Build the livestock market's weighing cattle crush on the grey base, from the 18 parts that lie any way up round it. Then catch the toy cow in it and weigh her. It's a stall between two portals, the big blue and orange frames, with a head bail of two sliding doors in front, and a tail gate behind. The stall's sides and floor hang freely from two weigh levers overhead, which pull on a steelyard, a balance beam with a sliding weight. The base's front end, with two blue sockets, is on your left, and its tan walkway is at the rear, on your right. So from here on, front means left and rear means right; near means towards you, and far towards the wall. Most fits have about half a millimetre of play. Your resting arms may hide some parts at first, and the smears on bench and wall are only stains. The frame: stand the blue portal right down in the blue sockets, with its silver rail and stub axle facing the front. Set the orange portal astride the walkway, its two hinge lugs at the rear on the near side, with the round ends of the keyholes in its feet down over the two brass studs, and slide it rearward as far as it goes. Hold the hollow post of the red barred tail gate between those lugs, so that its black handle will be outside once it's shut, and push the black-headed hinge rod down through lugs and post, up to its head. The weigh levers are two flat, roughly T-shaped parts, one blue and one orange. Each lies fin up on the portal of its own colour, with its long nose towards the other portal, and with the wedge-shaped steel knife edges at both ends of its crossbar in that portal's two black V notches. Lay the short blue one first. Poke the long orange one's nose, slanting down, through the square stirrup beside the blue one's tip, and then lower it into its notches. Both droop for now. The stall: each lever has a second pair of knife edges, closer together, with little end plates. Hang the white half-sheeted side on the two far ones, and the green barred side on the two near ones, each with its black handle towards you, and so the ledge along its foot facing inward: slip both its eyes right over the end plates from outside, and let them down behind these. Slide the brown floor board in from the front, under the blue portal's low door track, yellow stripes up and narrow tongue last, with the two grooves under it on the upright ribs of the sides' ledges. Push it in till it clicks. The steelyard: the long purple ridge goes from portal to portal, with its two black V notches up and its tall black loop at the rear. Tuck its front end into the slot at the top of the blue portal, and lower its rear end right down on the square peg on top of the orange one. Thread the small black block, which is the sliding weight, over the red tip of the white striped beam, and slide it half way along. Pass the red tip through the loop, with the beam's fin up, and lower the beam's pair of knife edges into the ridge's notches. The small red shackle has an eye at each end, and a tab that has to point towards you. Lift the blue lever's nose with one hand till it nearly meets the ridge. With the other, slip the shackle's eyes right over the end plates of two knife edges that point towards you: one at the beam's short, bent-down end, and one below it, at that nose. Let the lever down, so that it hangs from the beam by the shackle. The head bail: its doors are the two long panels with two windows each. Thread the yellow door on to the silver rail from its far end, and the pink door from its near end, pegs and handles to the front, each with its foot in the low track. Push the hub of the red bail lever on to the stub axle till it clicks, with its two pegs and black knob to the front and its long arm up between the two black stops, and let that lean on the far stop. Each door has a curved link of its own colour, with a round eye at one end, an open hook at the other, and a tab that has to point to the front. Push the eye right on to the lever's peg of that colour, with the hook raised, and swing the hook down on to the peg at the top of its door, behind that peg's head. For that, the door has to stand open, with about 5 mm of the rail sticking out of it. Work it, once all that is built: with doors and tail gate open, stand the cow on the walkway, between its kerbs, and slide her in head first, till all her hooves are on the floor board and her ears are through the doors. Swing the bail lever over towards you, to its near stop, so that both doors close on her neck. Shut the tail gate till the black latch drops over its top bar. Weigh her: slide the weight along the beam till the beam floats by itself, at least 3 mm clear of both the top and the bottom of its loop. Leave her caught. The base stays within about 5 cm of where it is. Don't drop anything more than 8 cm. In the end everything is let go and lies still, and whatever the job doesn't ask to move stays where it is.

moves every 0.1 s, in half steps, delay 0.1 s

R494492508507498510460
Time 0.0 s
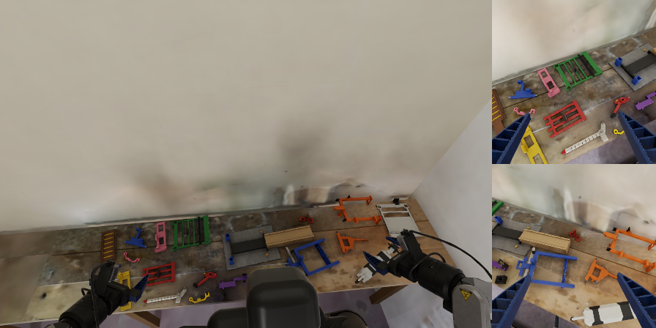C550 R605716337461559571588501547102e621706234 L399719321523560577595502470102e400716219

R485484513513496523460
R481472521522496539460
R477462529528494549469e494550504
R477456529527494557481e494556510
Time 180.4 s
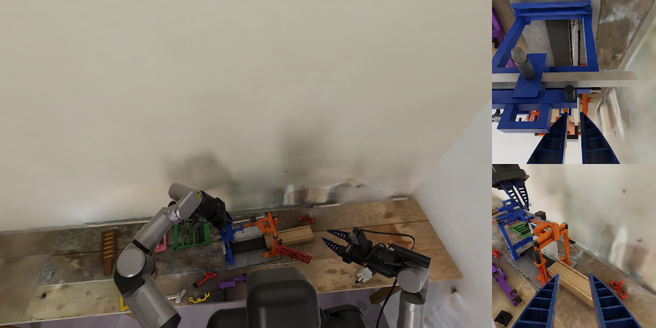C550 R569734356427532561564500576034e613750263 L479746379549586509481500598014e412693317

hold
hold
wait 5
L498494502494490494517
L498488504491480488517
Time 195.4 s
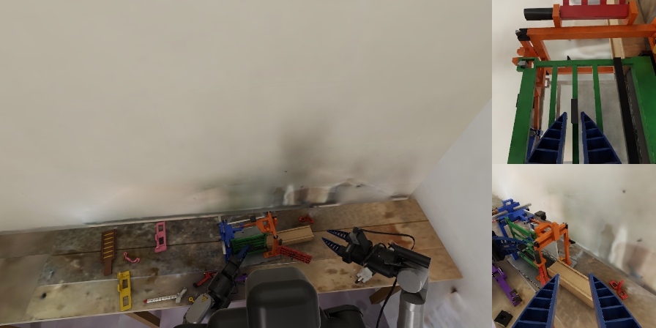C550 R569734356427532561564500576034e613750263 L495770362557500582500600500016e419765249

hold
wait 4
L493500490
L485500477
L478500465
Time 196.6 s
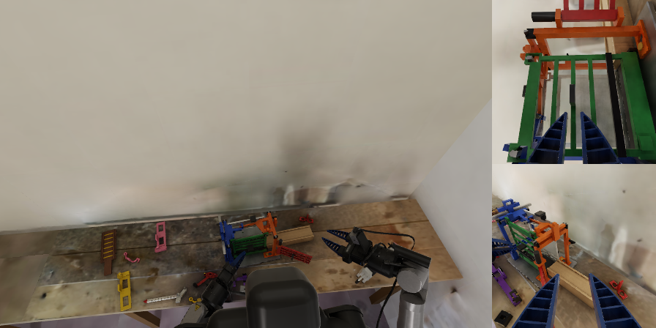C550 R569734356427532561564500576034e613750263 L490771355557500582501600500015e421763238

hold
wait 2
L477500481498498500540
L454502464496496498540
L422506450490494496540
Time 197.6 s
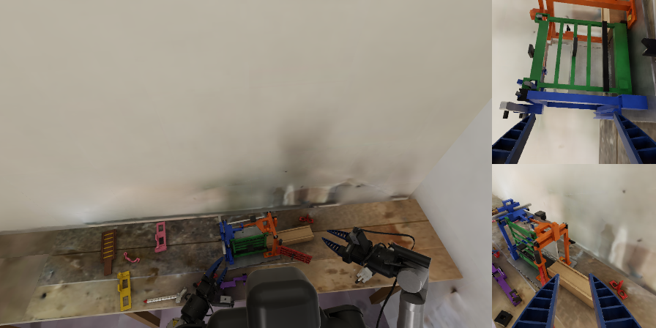C550 R569734356427532561564500576034e613750263 L466770345548507588511598486092e420750221

L382508532469472474500
L374504528471472475500
L373494516473474477500
L369494507475472475500
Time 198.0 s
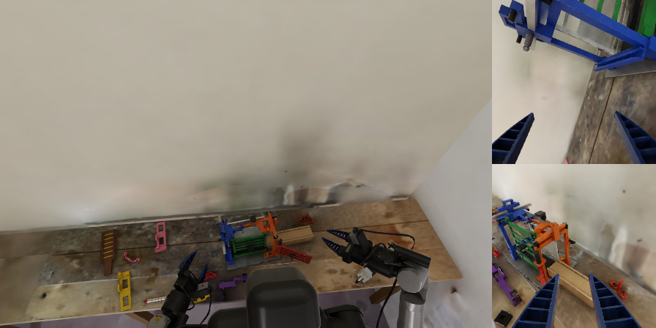C550 R569734356427532561564500576034e613750263 L441770350532519593536588469093e406738223

L368494501477472475500
L366500499479472475500
L366506499481472477500
L366512499481472477500
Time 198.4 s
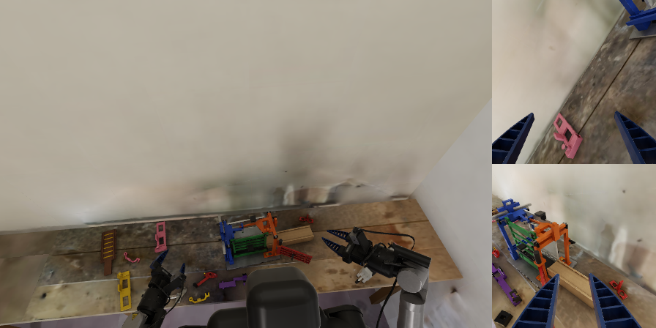C550 R569734356427532561564500576034e613750263 L413769351517530594560573466093e399725224

L368514497483472475500
L368518497483472473500
L368520495483470473500
L368522495483468473500
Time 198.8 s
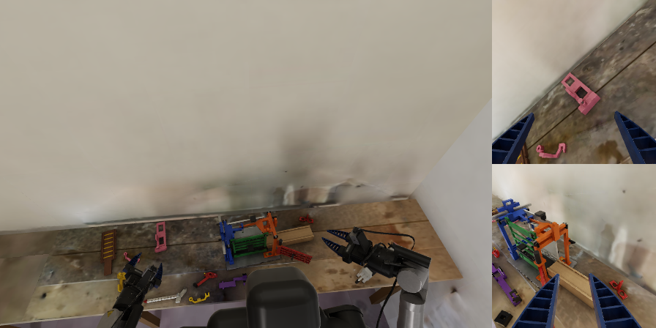C550 R569734356427532561564500576034e613750263 L386772350505539592580554473093e394715228

L370524493481468471500
L370528493481464471500
L372534494482462469500e475468565
L388536498482462469500
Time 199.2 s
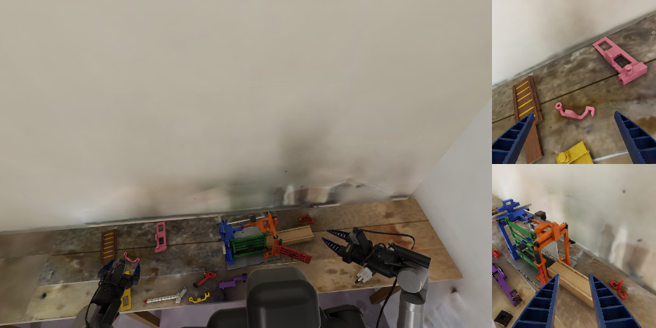C550 R569734356427532561564500576034e613750263 L359778349492551586595530491093e388706239

L402532503483466475500
L432524505487474481500
L450518503491480486500
L468514506493484488500
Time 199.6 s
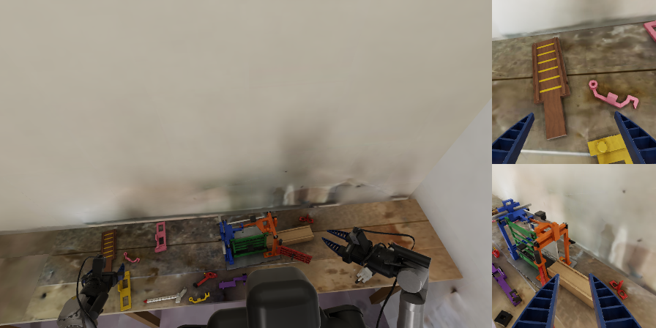C550 R569734356427532561564500576034e613750263 L341785349484562576599512511093e385701253

L472510507494484492500
L475508511494486492500
L476508509494486492500
L475506513494488492500
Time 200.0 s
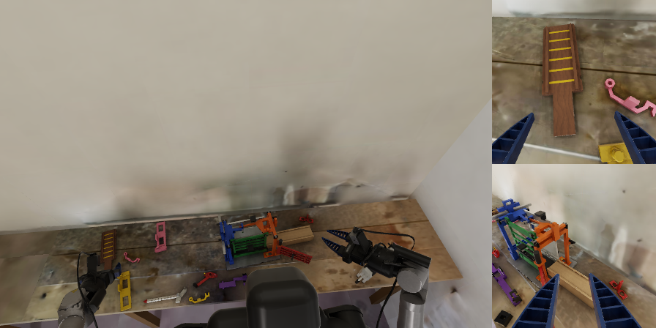C550 R569734356427532561564500576034e613750263 L335788349480568571597504523093e384700261

L477510515494486492500
L477512523498492498500
L477518527
L487512517
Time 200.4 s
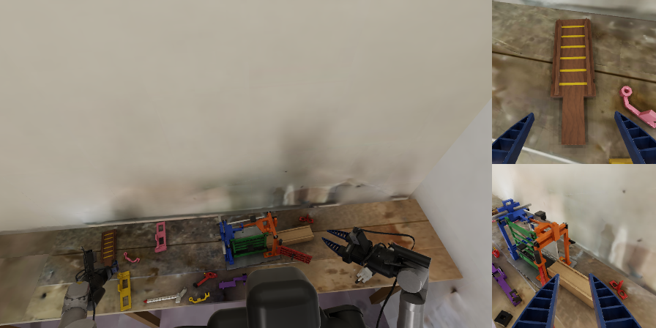C550 R569734356427532561564500576034e613750263 L331791352478571567595501530093e384702266

L496500508
L498496502
L496498502
L498498502
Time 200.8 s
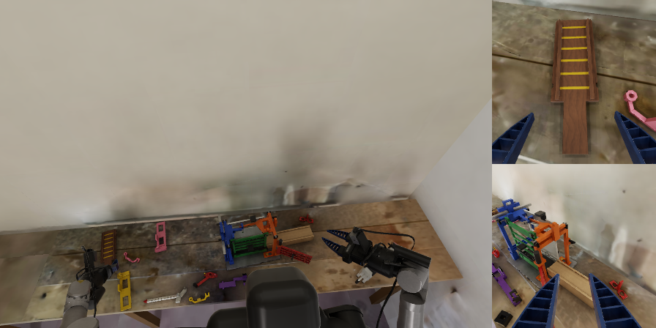C550 R569734356427532561564500576034e613750263 L330792353478571567595501530093e384706268

hold
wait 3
L495512514
L491524530
L494532536500502498500
